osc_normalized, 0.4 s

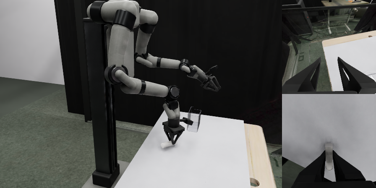R 349 -131 27, -1 1 -100, 74 -67 -1, 20. L 535 283 190, 84 -22 -50, -26 -97 0, 49. Base. Camera 523 -1132 644, -30 89 -34, 95 32 0

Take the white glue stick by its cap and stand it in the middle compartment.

[0.127, -0.033, 0.230, 0.048, 0.017, -0.213, 0.63, 0.000, 0.000, 0.000, 0.000, 0.000, 0.000, -0.11, 0.000, 0.000, 0.000]
